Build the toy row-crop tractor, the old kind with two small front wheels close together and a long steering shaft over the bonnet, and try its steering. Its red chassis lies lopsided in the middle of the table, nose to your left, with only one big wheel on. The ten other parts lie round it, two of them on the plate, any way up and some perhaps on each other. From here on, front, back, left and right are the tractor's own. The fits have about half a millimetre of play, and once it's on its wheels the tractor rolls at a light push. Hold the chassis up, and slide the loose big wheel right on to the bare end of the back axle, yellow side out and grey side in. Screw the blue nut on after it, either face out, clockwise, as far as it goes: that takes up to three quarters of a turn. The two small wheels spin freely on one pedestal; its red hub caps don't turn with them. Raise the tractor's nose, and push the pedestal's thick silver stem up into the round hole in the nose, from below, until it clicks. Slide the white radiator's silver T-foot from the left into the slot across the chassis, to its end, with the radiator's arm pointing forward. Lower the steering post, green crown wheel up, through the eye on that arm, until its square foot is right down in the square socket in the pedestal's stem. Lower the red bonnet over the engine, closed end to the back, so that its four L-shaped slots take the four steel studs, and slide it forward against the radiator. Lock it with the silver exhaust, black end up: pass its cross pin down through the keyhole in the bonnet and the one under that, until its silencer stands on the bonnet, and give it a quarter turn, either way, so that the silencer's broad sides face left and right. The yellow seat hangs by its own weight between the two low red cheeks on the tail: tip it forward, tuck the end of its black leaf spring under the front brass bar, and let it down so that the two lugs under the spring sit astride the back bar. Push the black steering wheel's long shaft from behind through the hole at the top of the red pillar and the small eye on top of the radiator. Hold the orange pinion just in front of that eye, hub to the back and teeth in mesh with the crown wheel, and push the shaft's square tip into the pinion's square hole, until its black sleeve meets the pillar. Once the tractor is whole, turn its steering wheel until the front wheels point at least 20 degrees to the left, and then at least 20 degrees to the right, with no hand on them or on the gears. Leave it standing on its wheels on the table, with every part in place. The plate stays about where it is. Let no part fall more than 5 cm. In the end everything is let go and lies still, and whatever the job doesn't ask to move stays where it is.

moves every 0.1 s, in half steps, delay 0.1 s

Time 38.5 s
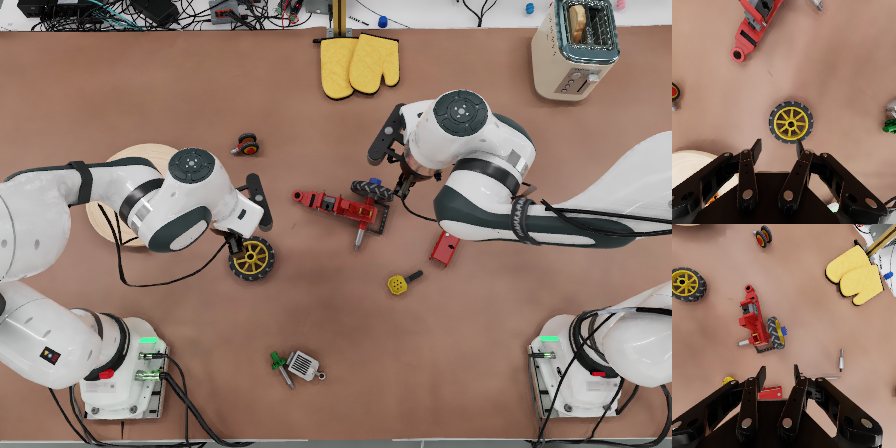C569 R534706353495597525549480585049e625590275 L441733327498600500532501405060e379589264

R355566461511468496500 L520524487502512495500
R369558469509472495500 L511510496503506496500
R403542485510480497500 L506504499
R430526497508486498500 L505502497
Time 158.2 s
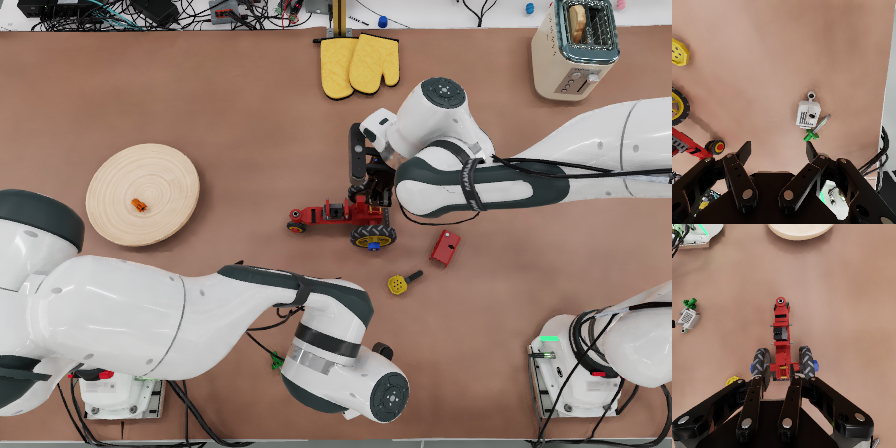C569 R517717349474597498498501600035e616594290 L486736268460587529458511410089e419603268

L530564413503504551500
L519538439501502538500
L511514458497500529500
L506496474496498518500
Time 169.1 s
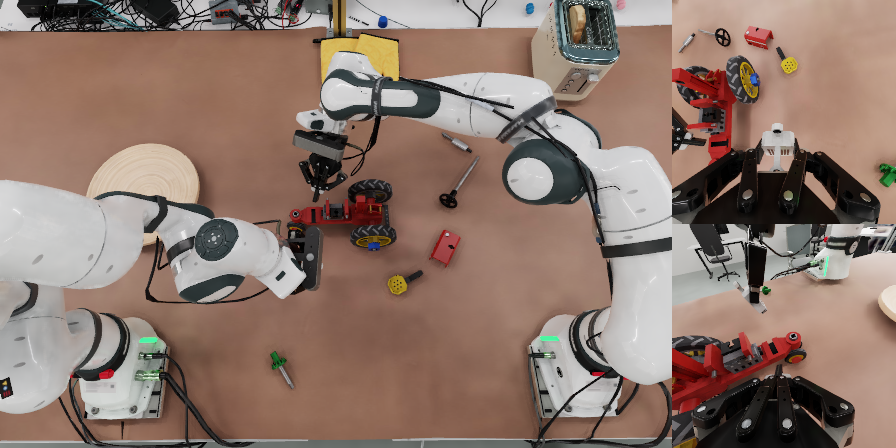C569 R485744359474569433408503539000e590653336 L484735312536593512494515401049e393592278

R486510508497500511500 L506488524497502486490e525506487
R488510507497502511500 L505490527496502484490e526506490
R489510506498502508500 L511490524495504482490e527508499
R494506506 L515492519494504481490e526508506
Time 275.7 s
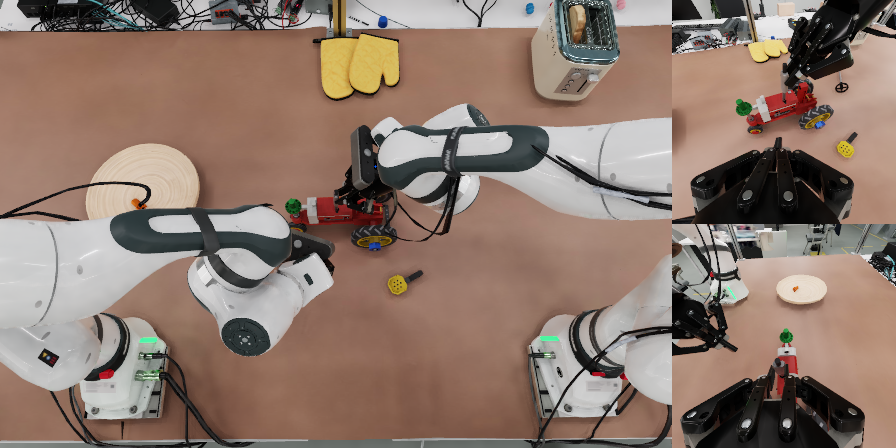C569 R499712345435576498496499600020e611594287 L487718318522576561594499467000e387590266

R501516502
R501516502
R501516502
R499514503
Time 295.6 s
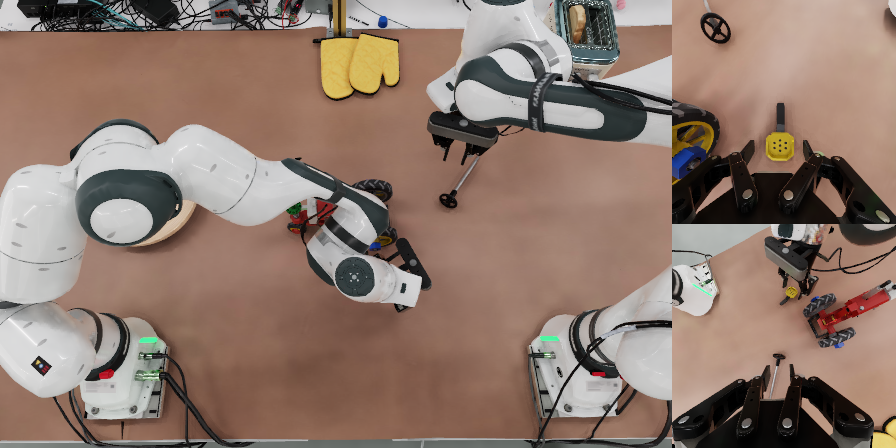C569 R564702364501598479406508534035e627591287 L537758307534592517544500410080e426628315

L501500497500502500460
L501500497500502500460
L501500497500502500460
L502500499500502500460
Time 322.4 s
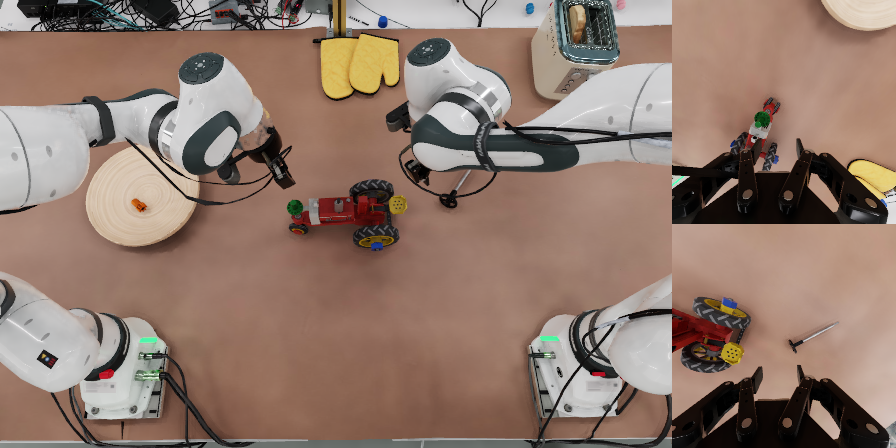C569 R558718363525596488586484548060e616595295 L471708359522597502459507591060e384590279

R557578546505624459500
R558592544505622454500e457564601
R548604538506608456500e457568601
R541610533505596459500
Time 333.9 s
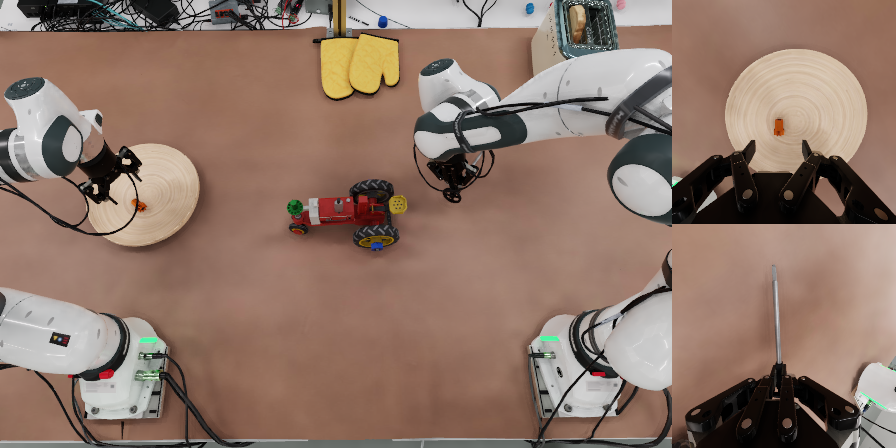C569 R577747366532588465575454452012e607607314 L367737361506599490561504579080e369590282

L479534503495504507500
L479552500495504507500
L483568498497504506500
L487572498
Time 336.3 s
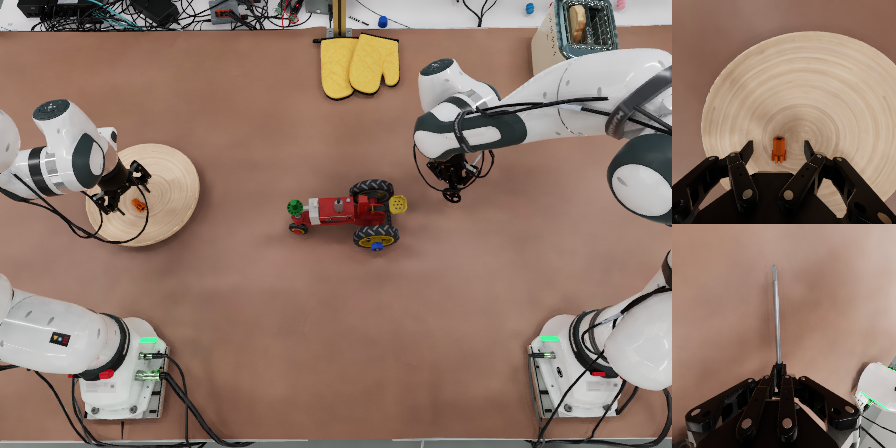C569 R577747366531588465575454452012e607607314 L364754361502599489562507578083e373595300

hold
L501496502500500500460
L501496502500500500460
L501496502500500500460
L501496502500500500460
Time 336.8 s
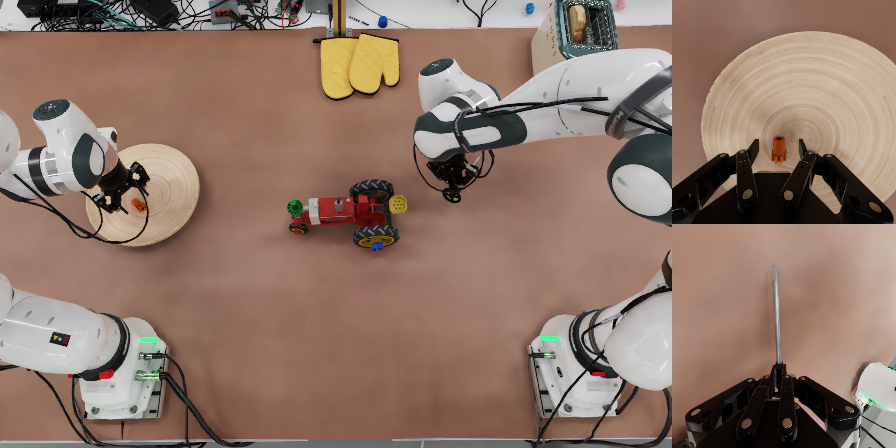C569 R577747366531588465575454452012e607607314 L364754361502599489562507578060e373595300

L501496502500500500460
L501496502500500500460
L501496502500500500468
L501496502500500500481
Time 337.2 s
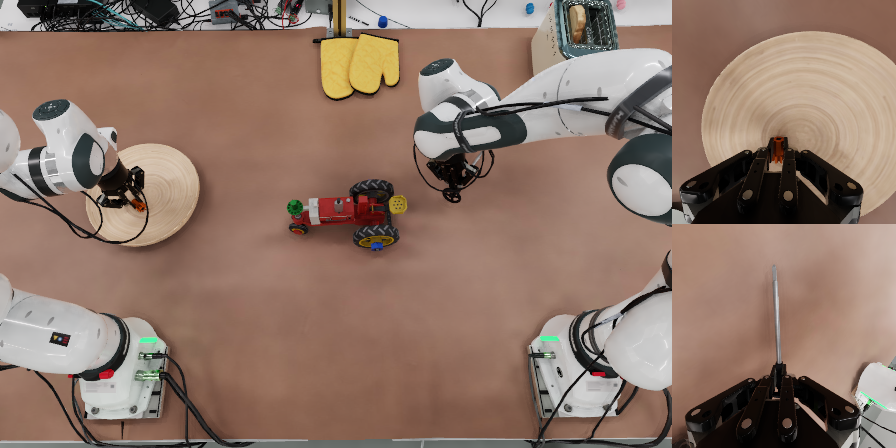C569 R577747366531588465575454452012e607607314 L364754361502599489562507578019e373595299

L501496502500500500481
L501496502500500500481
L500496500
L502498499
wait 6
R501496493501494502490 L501490502
R500492488500488504490 L500482504502498499490
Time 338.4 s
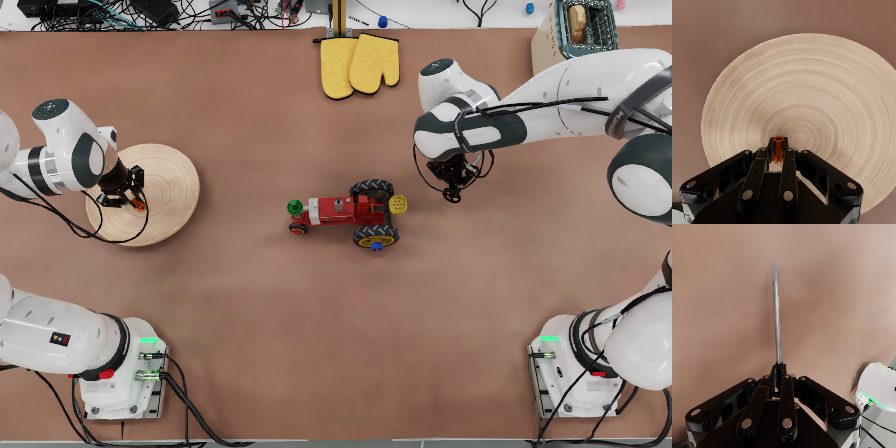C569 R577747366531588465575454452012e607607314 L364754361502599489562507578019e373594299

R500484479502470512490 L511456517503504501490
R501476472504454520490 L521432525504508500490
R500464466506432528490 L550410534499524498490
R505452463511416533490 L579396541495538496490
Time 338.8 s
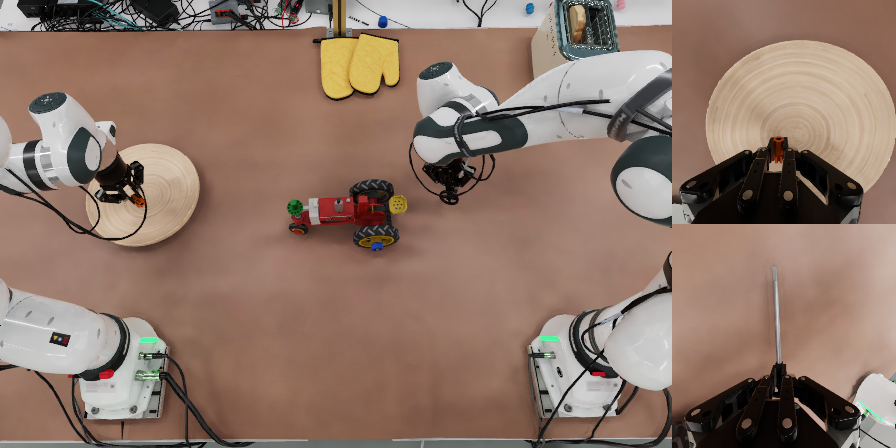C569 R574747365529590469585460465012e608606312 L366748363503599490565506576019e372593295

R508444464516404533490 L614400542490556494490
R510442465519398531490 L635410543485570493490
R510442465521394525490 L649428535481578490490
R509444466523392522490 L656442531479582486490
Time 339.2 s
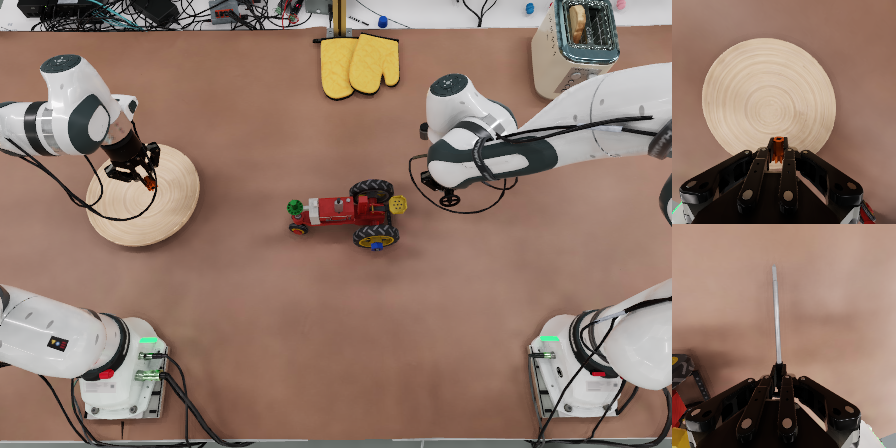C569 R570742362522596485597479508012e614598302 L383732368503599484583506555019e373591287

R505448468525392516490 L664454520479582482490
R503448469527392512490 L668466515477582478490
R502448467528392505490 L668476499475582475490
R500448466530392502490 L668482486474582473490
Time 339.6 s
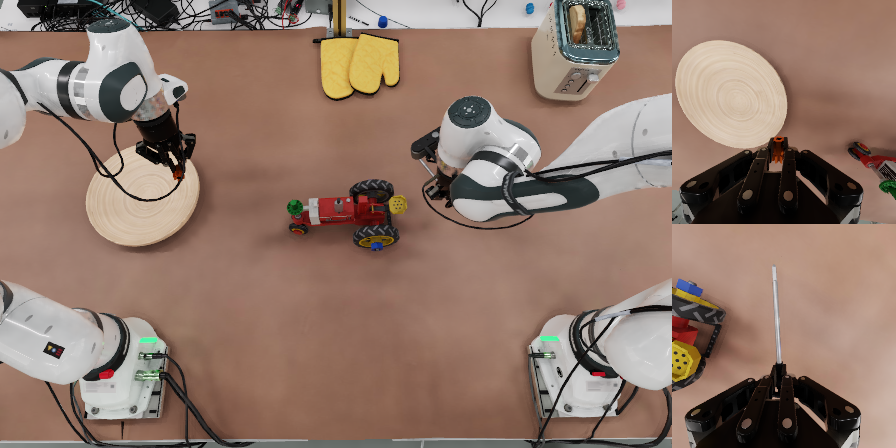C569 R568736359514599506581485557012e621593290 L407720368502596474599502514019e377591288

R497446465532392496490 L665486464473586467490
R494446464535392492490 L663486448473588463490
R488446466534398488490 L662486441473592458490
R482448467534404486490 L662486439472594454490
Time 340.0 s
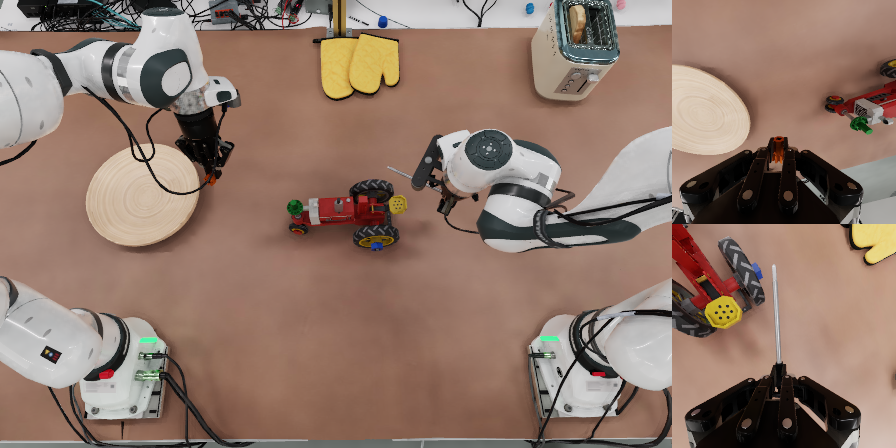C569 R566730356507596527539473588012e627590280 L431713359502592461594485469019e383593292

R477456471530424488490 L670492453472592449490
R476464477524440489490 L677498465470590446490
R483474482517462493490 L678510480469586444490
R490482490510478497490 L677520490469582444490
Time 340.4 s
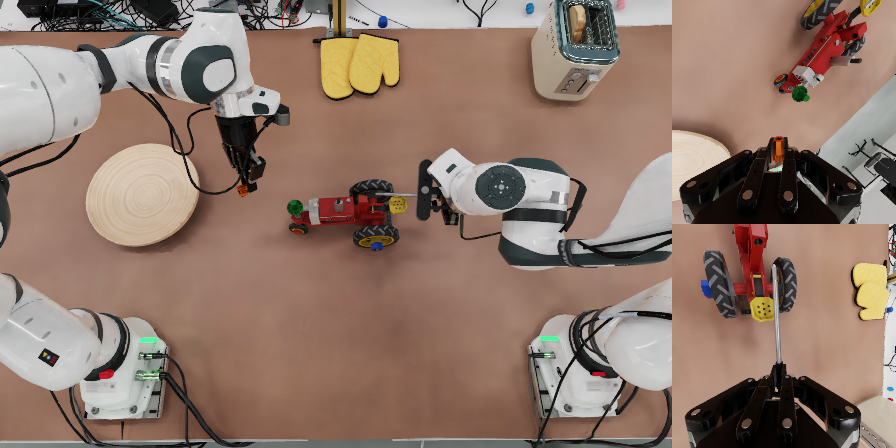C569 R562726353500592540502460592012e630589274 L454707349502586449562459433019e390595296

R499486494506488499490 L662536496471570447490
R503486496506492499490 L646546496471562452490e592592602
R503486496507494501490 L614554499476546461490e578584585
R503486496507494501490 L585556501481534469490
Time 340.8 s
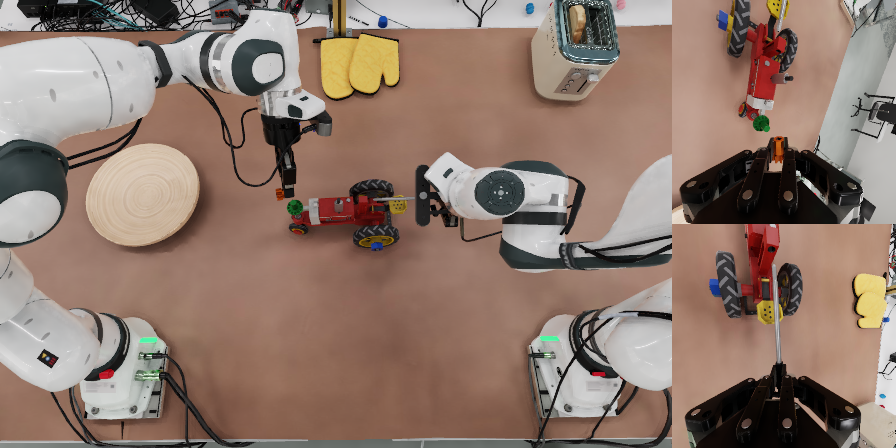C569 R561725352499591541497459591012e630589273 L474708345502579439521440423019e399603307

R503486496505494502490 L557550508487520480490
R504488495 L535542510491510487490
R506490494 L525530509492504493490
R507494496 L522524506493502495490
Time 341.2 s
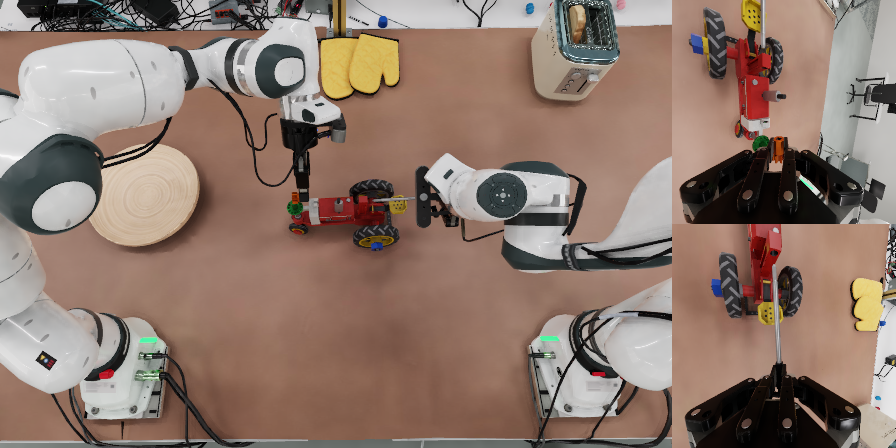C569 R560724352498590543495457590012e631589272 L481712345501576435507435424019e404608312

R505498497 L519522506493500495490
L519524506494500494490
L519526506494500497490
L518526504494500497490
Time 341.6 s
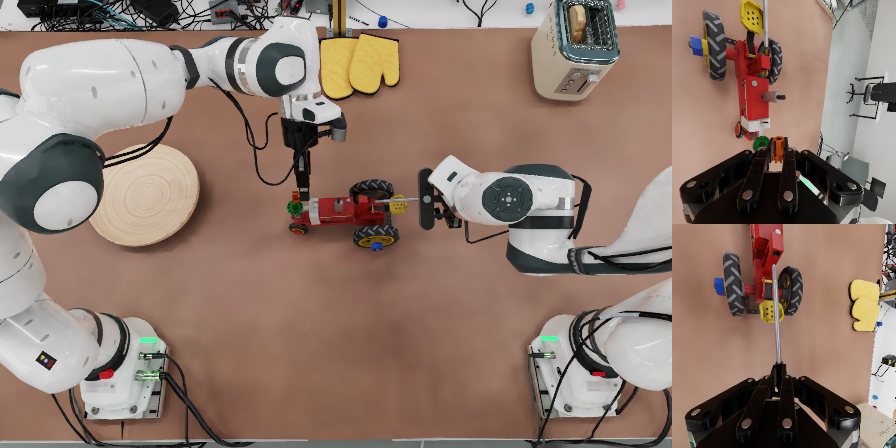C569 R561723352497590544494456590012e632589270 L481712345501576435506435424019e405609313

R497502504 L516526505494500497490
R496502502 L514520504
R496502502 L508512502
R496502500 L505502502
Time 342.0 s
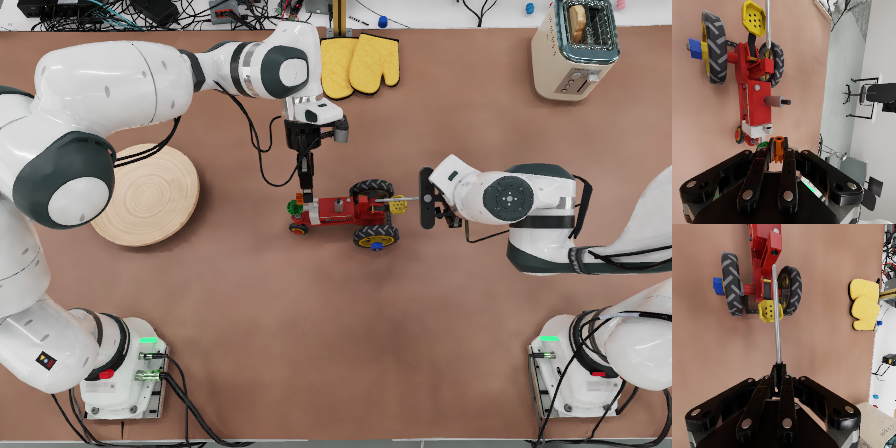C569 R561723352497590544495456590012e633589270 L483715346503574433505433426019e406611315

R496502500 L500494500
R496502500 L497492499
R496502500 L496492497
R496502500 L495496498
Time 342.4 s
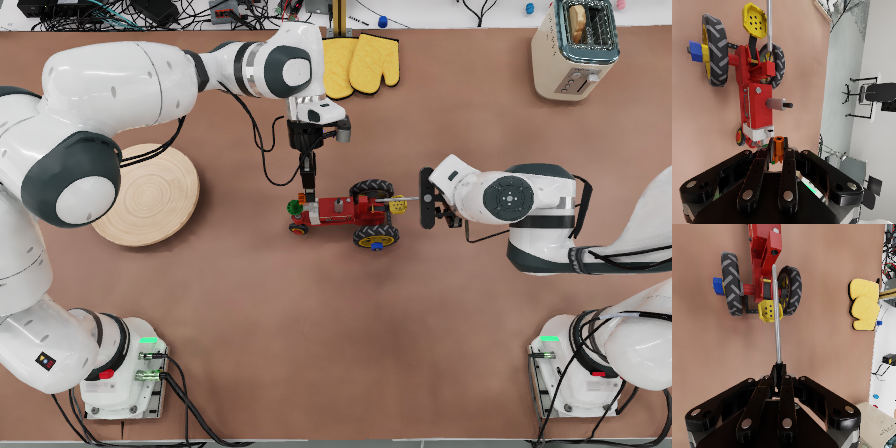C569 R561723352497590544495456590012e633589270 L484715346503574433504432426019e407612316

R496502500 L494496497
R496502500 L495496496
R496502500 L495496496
R496502502 L495496496
L495496496
R498504501 L495498496
R500504500 L495500496
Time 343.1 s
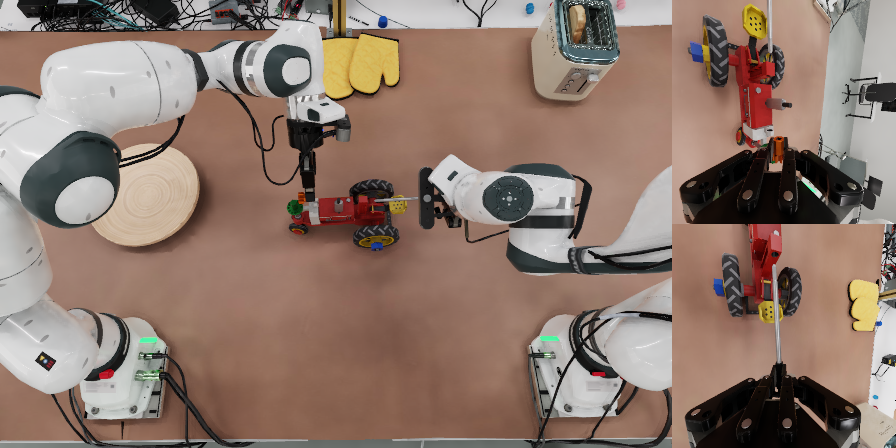C569 R561723352497590544495456590012e633589271 L484715347503574433504433426019e407612315

R500504500 L496502497
hold
hold
hold
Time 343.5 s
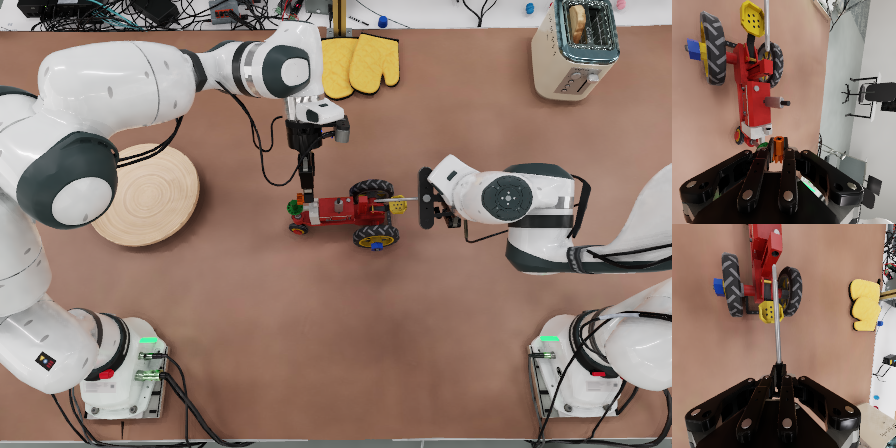C569 R561724352497590543495457590012e632589271 L483715346502574433505432426019e407612315

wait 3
R496502500 L501506502
R490504503 L500512500
R486506503 L499514498
R483506502 L500516500502498499490
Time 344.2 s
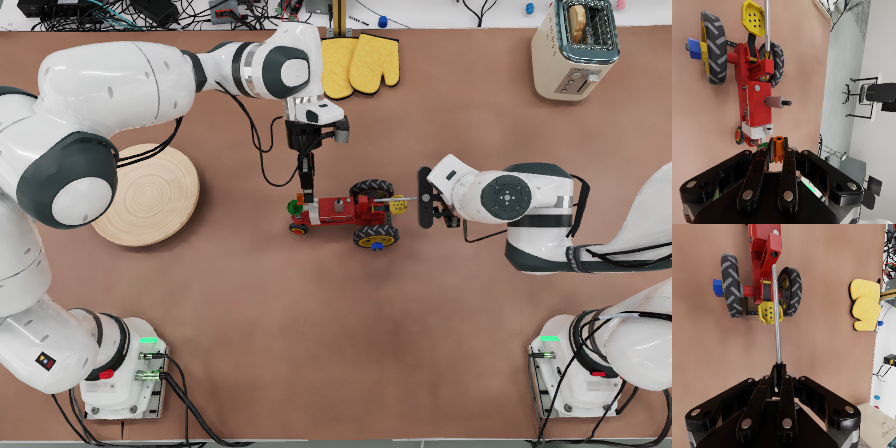C569 R560724352497590543496457590012e632589272 L483715346502574433505433426019e407612315

R487504500 L498512501
R490502499 L498510501
R495500498 L498504501
hold
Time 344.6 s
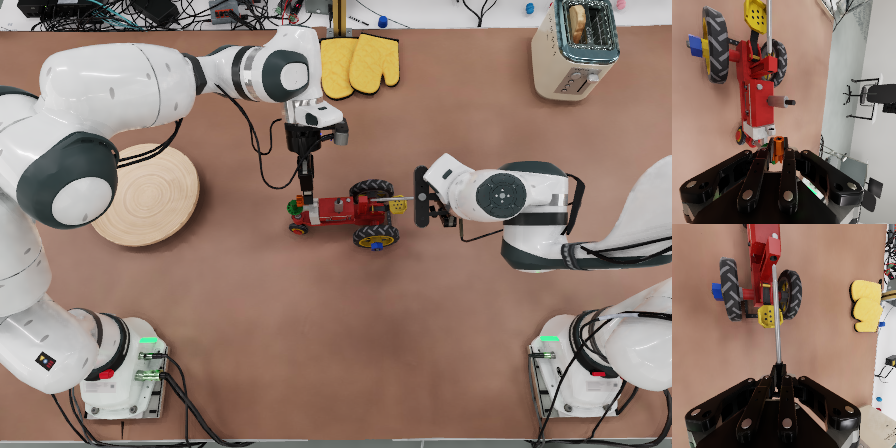C569 R559724352497590542496457590012e631589273 L483717346503574433506433426019e407612315

hold
hold
hold
hold
hold
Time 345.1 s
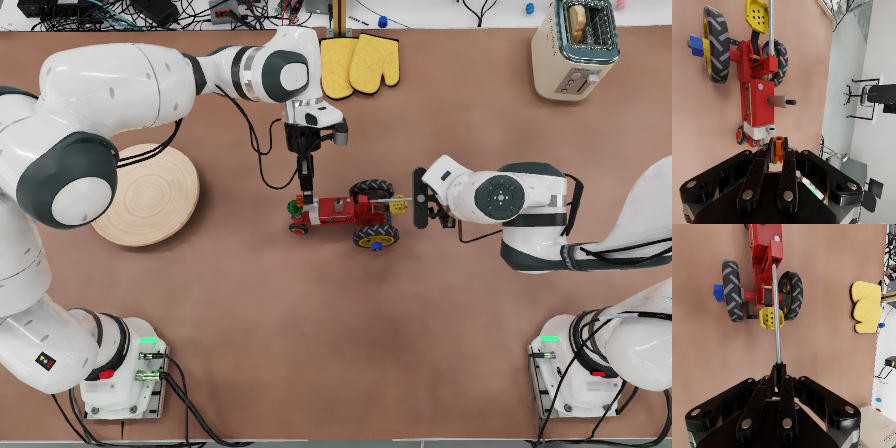C569 R558724352497590543495457590012e630589273 L483717346503574433506433426019e407612315

R502500504
R502500504
R502500504
R502498504
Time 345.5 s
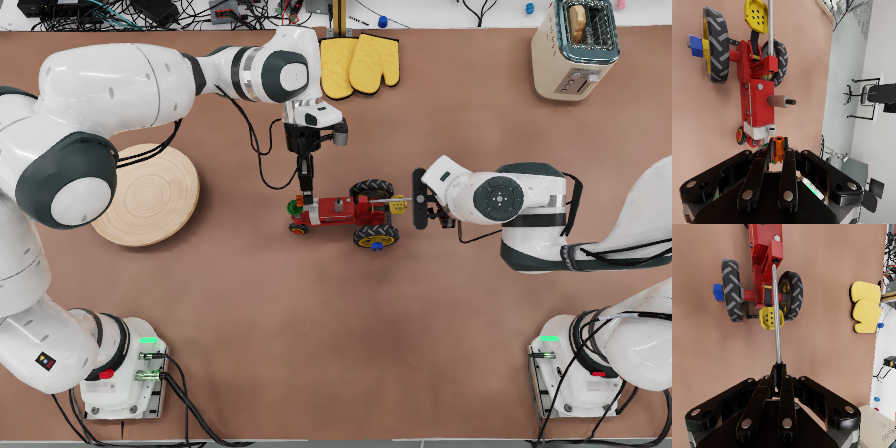C569 R558724352497590543495457590012e630589273 L483717346503575433505433426019e407611315

R501494502
R500496500
R499496498
R501496497
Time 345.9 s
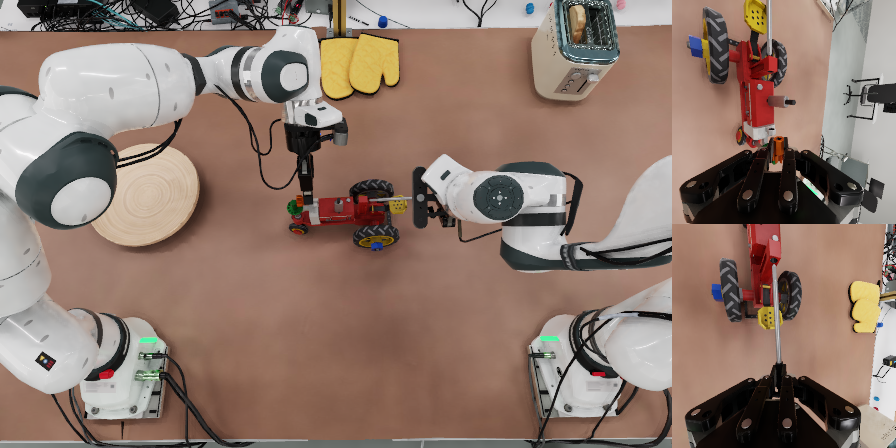C569 R558724352497590543495456590012e630589273 L483717346503574433505433426019e407611315

hold
hold
hold
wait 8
R502496499
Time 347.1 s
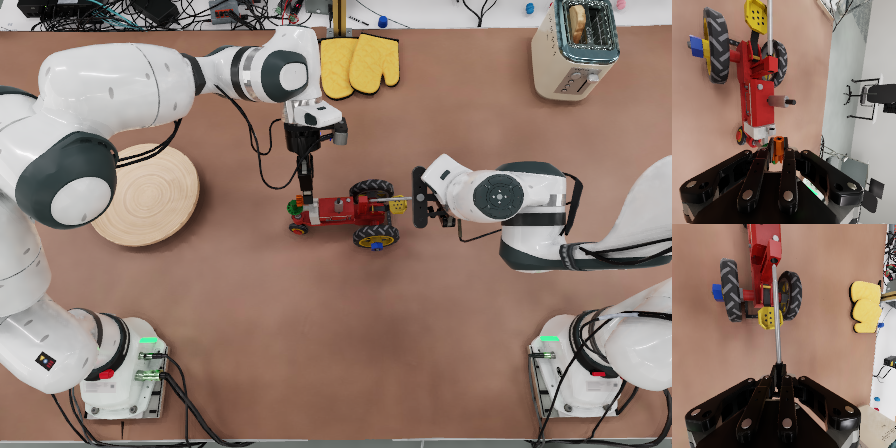C569 R558724352497590543495457590012e630589273 L483717346503574433505433426019e407611315

hold
hold
hold
hold
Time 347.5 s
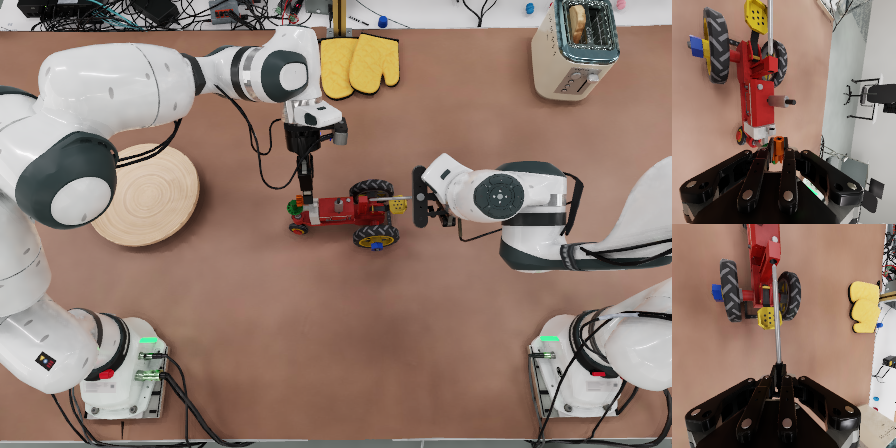C569 R558723353497590543495457590012e631589273 L483717346503574433505433426019e407611315

R504502498
R504502498
R504502498
R504502498
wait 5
R500502500
R500506500500498500490
R500506500
R500504500
hold
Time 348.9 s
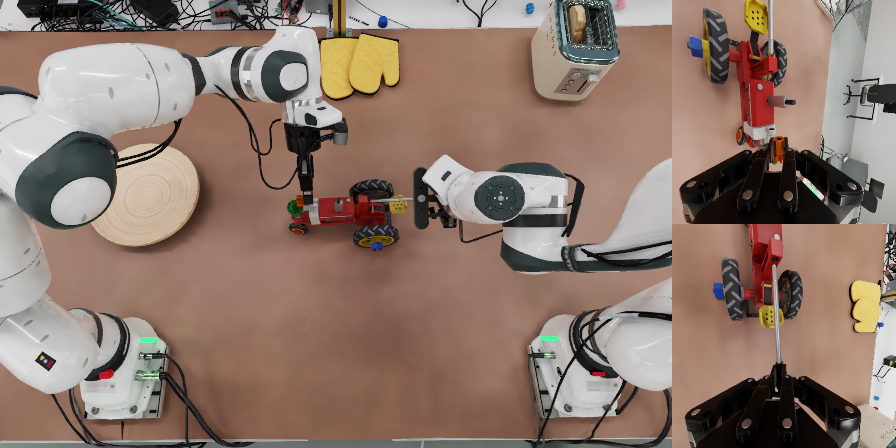C569 R559724352498590543495457590012e631589272 L483717346503574433505433426019e407611315

hold
R497502504
R497502504
R497502504
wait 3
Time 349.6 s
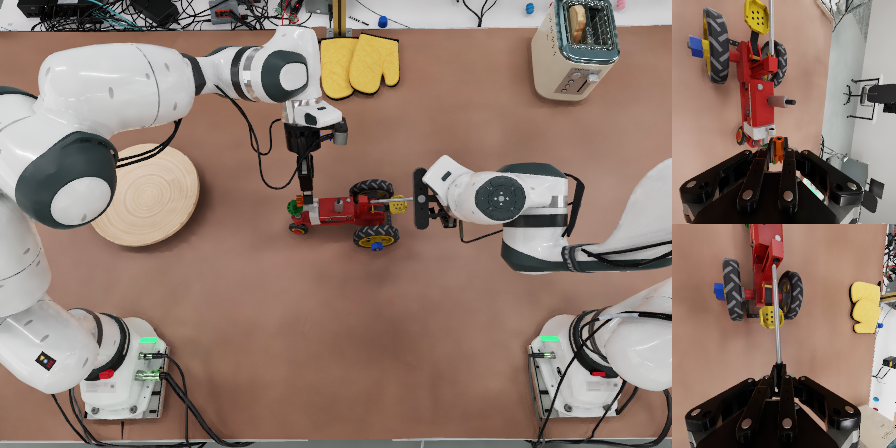C569 R559724352497590543494457590012e631589272 L483717346503574433505433426019e407611315

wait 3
L501502502502502499490
L504502503
L502502504
R499504498 L502502504
R497504499 L503502505
R497504499 L503502505
L503502505
L502502504
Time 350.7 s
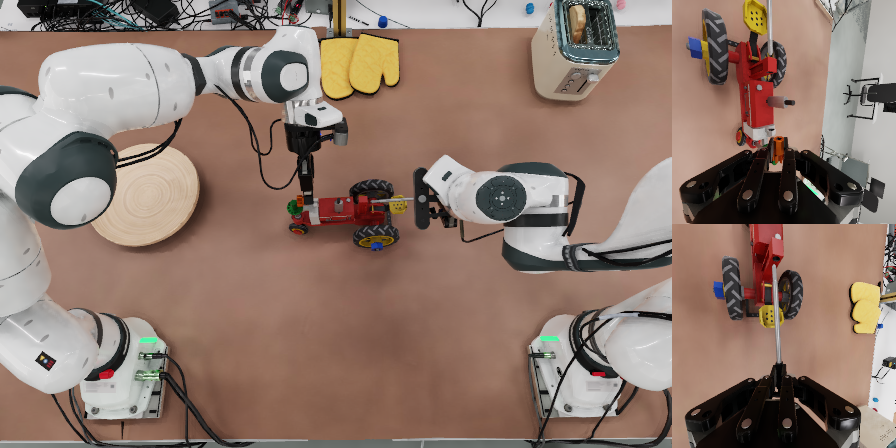C569 R559724352497590543494457590012e631589273 L483717346504575433504433426019e407611315

hold
hold
hold
hold
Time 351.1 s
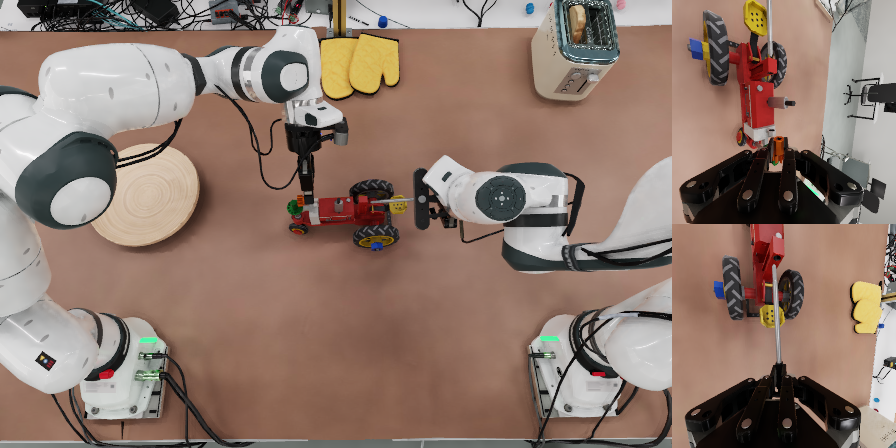C569 R559724352497590543494457590012e631589273 L483717346504575434504433425019e407611315

hold
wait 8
L500504500
L500506500
L500508500
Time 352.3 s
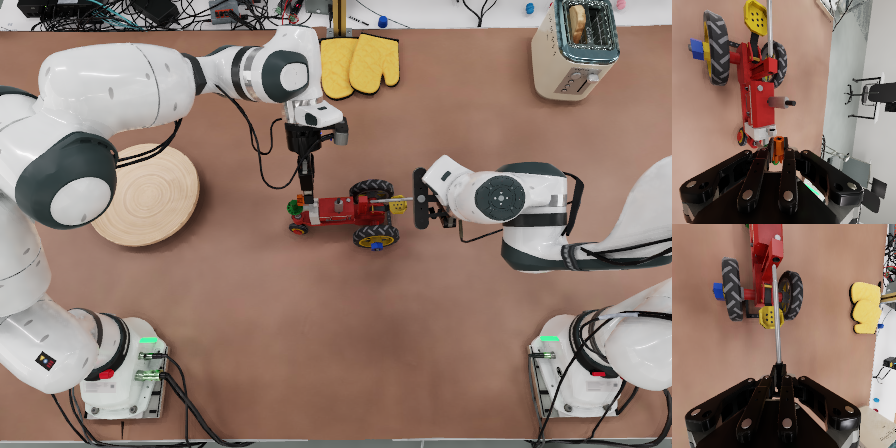C569 R558724352497590543494457590012e630589273 L483717346503575434504434425019e407612315

L500510500498502501490
L498512501
L499512498
L500512500496502502490
L500512500
L503510501
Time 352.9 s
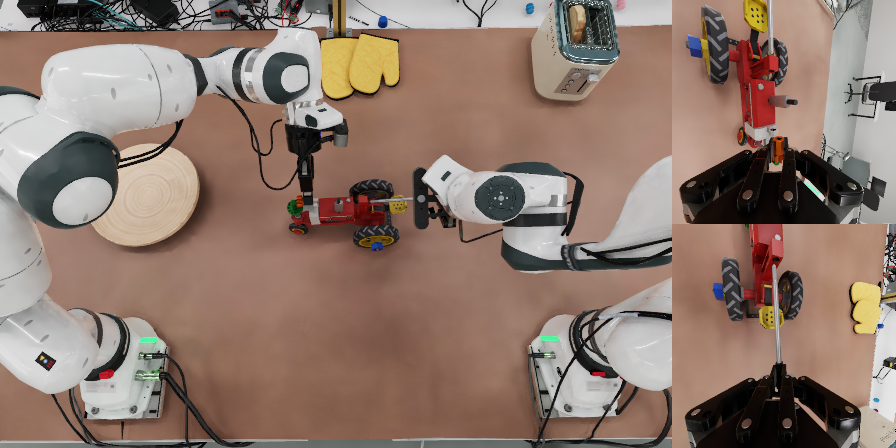C569 R558724352497590543494457590012e630589273 L483719346502575434504434425019e407612315

L503510501
L503506501
L501504502
hold
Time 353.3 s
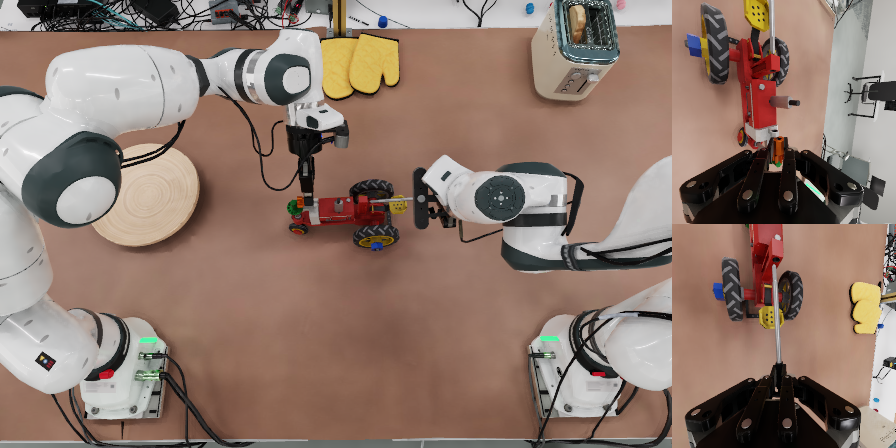C569 R558724352497590543494457590012e630589273 L483719346502575433504433425019e407613316

hold
hold
hold
hold
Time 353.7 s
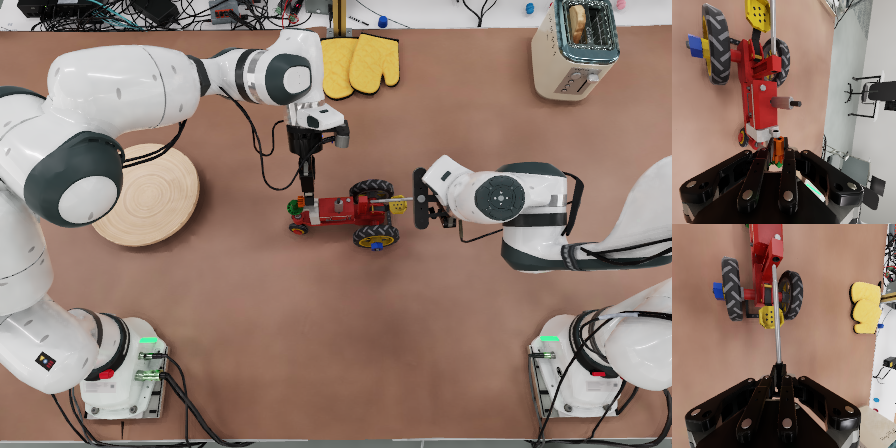C569 R558724352497590543494457590012e630589273 L483720346502575433504433426019e408613316

hold
hold
hold
hold
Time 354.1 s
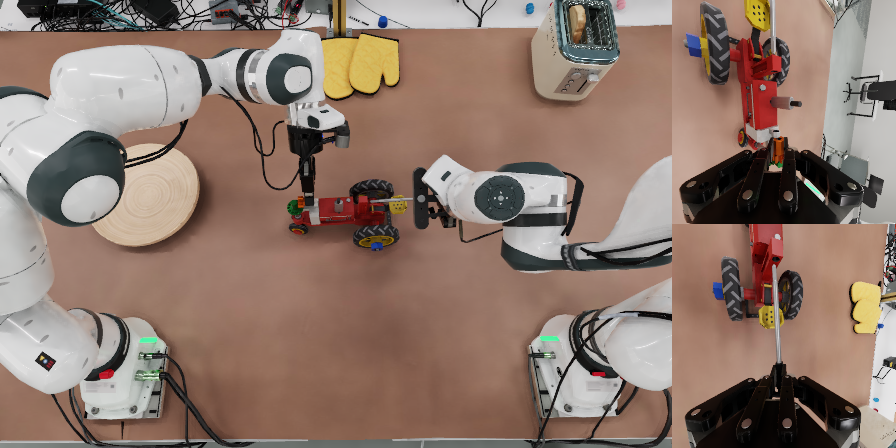C569 R558724352497590543494457590012e630589273 L483720346502574433504433426019e408614316

R500496500 L500502500
R498496501 L503504501
R500496500 L503506501
R499496498 L502508499
L502510499
L503510501
L503510501
L503512501
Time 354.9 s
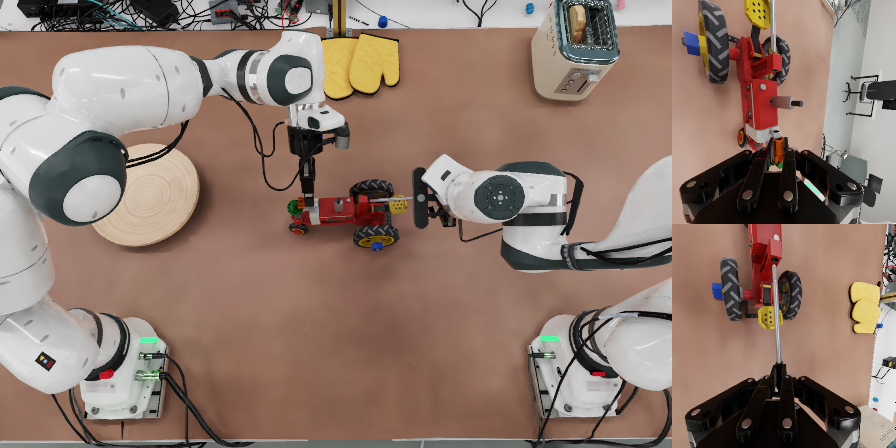C569 R558724353497590543494456590012e630589273 L483721346501574432504432426019e408614317

L504512503
L504512503
L505510504
L505508504
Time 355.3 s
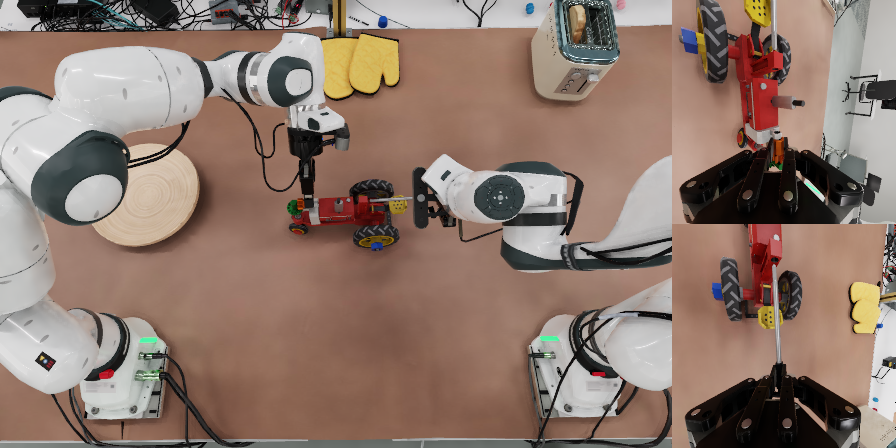C569 R558724353497590543494456590012e630589273 L483722346501573432504432427019e408614317

L505506504
L505506504
L505506504
L505506504
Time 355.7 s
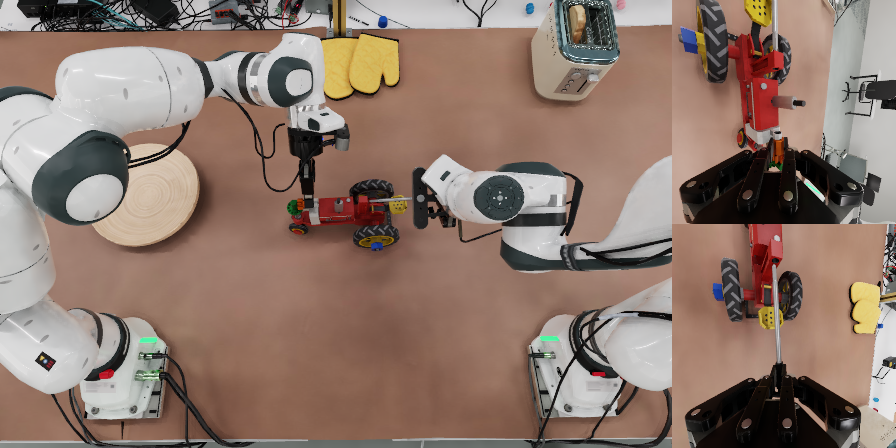C569 R558724352497590543494457590012e630589273 L483722346501573432504432427019e409615317

L504504503
R503498501 L501504502
R503498501
R503498501
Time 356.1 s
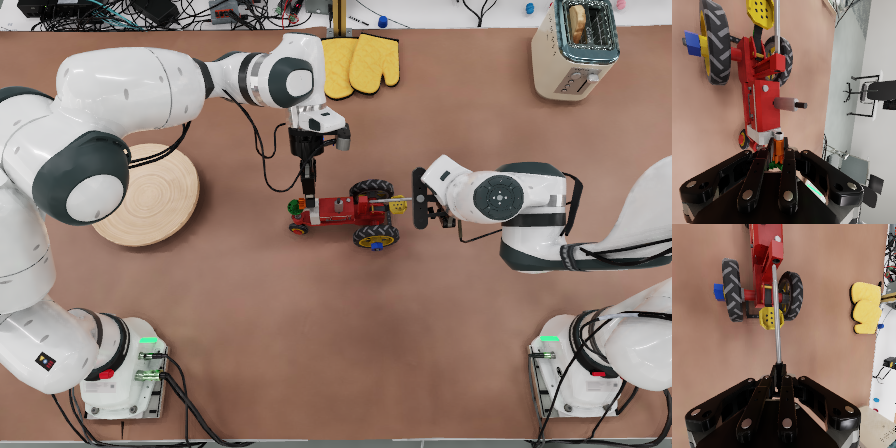C569 R558724352497590543494457590012e630589273 L483722346502574433504433426019e409615317

R503498501
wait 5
R500500500
R497500499
R496500500
R493500499
R491500500
R488500500
R486500499
R484500500
R484500500
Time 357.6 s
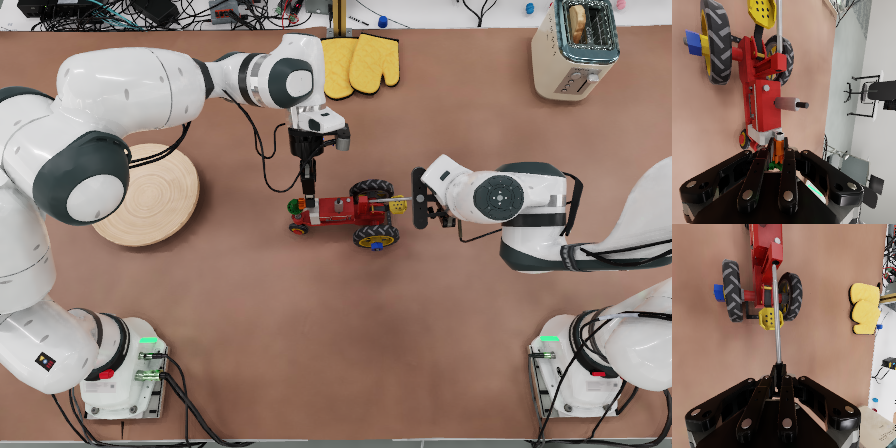C569 R558724352497590543494456590012e631589273 L483723346502574433504433426019e409615317

R482500501
R482502501
R481504499
R481504499
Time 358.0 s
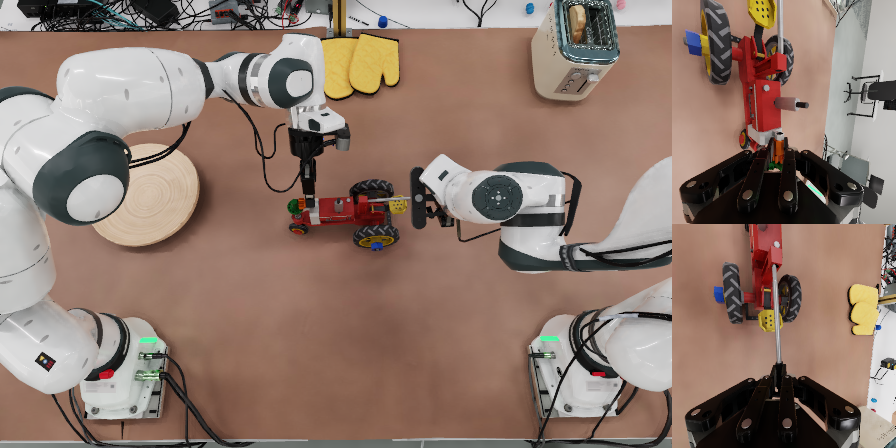C569 R557723352497590544494456590012e631589273 L483723346502574433504433426019e409615317

R478506498
R477506499
R474506498
R474506498
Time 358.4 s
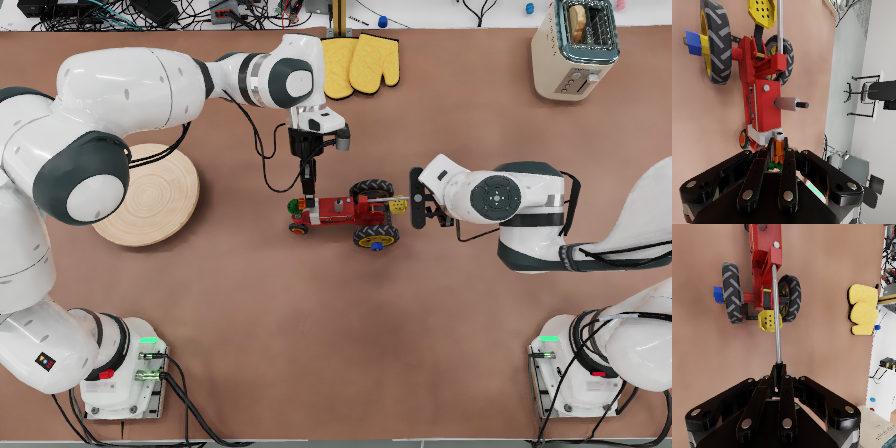C569 R557723352497590544493456589012e631589273 L483723346502574433504433426019e409615317

R472508499
R474508498
R474508498
R474508498
R474508498
R474508498
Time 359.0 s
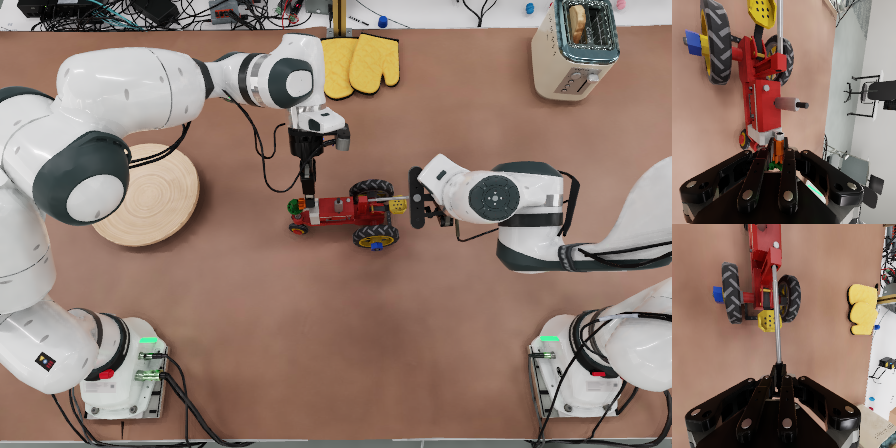C569 R556722352498590544493456589012e630589273 L483723346502574433504433426019e409615317

R476510497
R483508498
R496508500
R505506502
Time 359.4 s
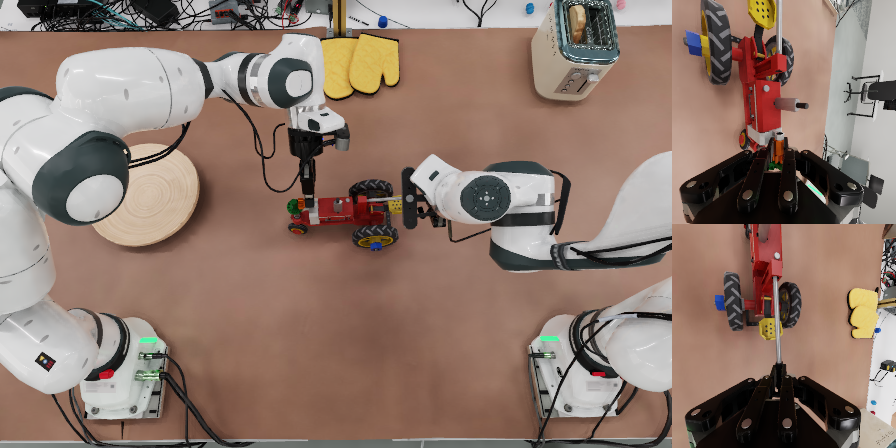C569 R552723352497590544494456590012e629589275 L483723346501574433504433426019e409615317

R512504500
R512504500
R512502500
R512502500
R512502500
R512502500
R512502500
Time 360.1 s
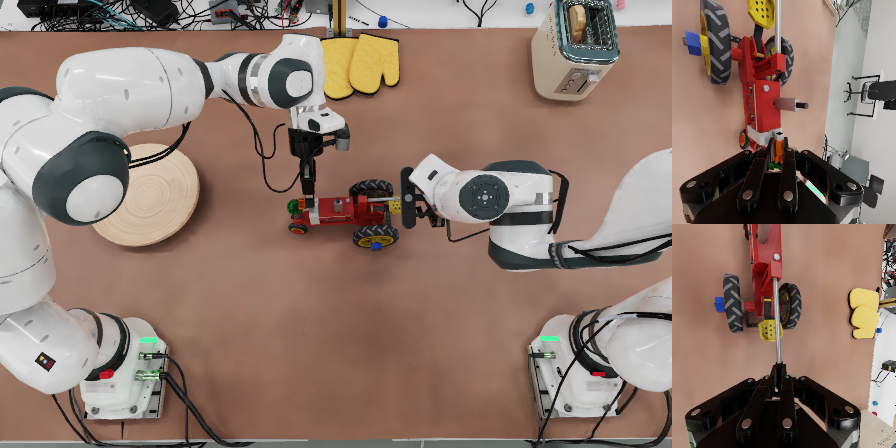C569 R552723352497590543494457590012e628589275 L483723346501574433504433426019e409615317

R509500500
R507500501
R504498500
R502496499
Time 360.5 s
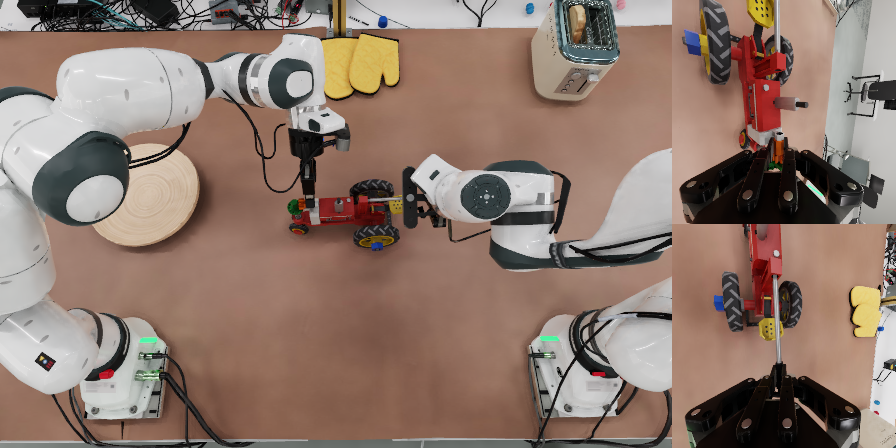C569 R553724352497590543495457590012e628589275 L483723346501574433504433426019e409615317

R502496499
R500496500
R500496500
R500496500
R500496500
R500496500
R500496500
R500496500
R493496499
R487496500
R474496498
R461496499
R449496498
